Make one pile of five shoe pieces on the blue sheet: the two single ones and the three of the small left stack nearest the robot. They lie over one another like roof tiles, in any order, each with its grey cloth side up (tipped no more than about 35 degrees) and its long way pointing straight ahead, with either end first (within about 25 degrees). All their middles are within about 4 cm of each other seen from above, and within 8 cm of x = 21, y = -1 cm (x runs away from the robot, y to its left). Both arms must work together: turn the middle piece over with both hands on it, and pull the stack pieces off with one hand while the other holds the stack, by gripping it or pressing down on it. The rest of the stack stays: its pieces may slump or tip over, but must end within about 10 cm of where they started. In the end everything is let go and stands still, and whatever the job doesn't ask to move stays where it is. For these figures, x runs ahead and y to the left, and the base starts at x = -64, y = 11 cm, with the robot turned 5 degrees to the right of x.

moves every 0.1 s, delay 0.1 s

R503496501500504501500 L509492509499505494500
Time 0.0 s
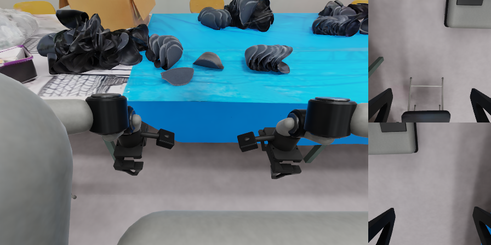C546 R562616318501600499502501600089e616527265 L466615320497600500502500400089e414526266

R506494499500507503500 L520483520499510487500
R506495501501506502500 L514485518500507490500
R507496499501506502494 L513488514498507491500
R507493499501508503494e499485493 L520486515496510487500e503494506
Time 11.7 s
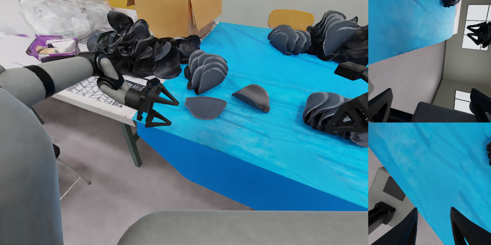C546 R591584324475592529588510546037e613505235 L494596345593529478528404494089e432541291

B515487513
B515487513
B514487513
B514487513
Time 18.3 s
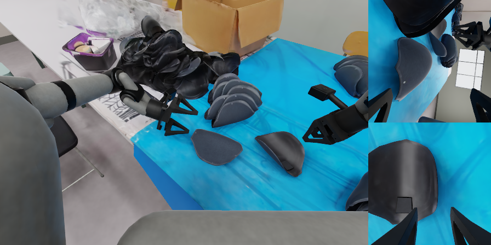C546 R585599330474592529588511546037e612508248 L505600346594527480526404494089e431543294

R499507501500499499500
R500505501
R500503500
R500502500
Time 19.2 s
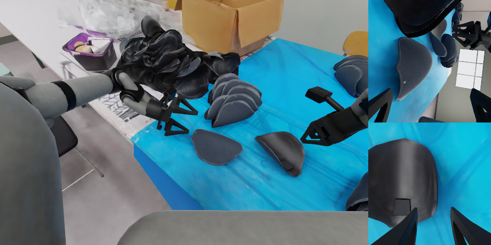C546 R585601331474592528588510547037e612510250 L504601346594527480526404494089e431544294

hold
R498509502 L505506495
R496518505 L510511491
R494522505 L516511490
R494519504500499501500 L518506494
R495517505 L519503497
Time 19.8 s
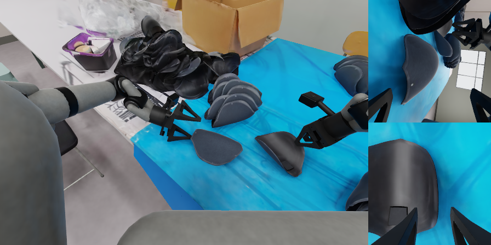C546 R583608333474592529587510548037e613513253 L508605343594528480528404495089e431545294

R496517504 L521502496
R497510502 L514501497
R498503501 L508496498499500495484
L505491499498500491484
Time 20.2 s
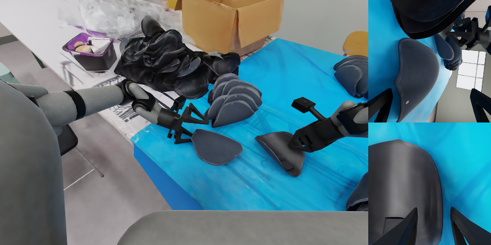C546 R582612334473592528587511548037e613515256 L513606342594527480527404495081e432547294

R501499501500500499463 L506490498498500488475
R501499501500500499463 L505489500498500488484
R501500500500500500477 L503492501499500493492
R501500500500500500491 L504494499500501498483
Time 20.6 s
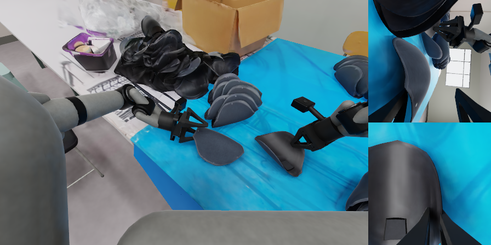C546 R582612334473592529587510548009e613515256 L515604340597514479513401497055e432549294

R501501499500500500491 L504494499501501501482
R501501500500500500491 L503495500500501500490
L503492501501501500483
L503493499500501501483
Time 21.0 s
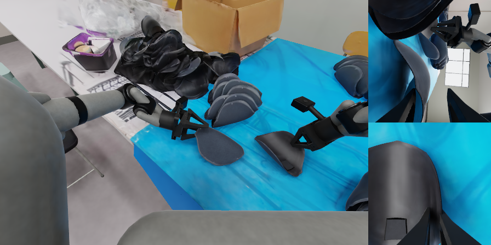C546 R582612334473592529587510548009e613515256 L515603341597514479514401497028e432549294

L503493499500501501491
L504493498500502501483
L503495497500502502482
L504494498501502501494
